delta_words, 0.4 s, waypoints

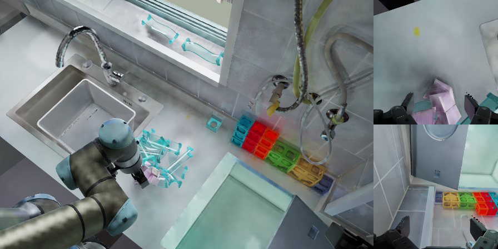R 316 527 40, 30 87 38, -82 3 57, 88. L -170 893 289, 0 100 0, -61 0 79, 75. Camera 1156, 0 88 47, 100 0 0

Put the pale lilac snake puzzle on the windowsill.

L down 42 tipaway 0 open 1
